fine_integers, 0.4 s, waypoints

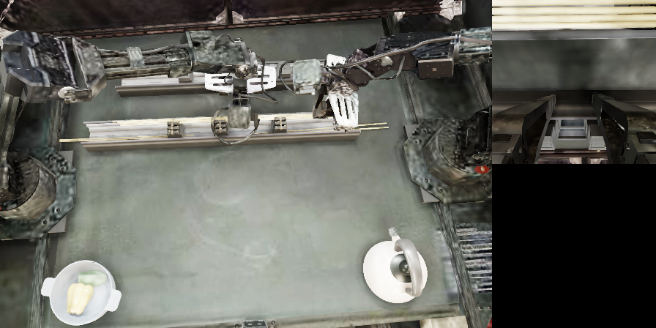R 87 -162 121, 1 39 -92, -100 3 1, 0. L 216 -14 31, 27 -2 -96, 5 100 -1, 44. Camera -283 11 831, 36 -2 -93, -8 -100 0
8739,-16214,12128,-19671,20355,4058,0,21554,-1432,3097,737,28649,-211,4360

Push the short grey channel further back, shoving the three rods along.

8737,-16264,12073,-19705,20328,4081,0,24808,-893,3097,420,28642,-61,4226
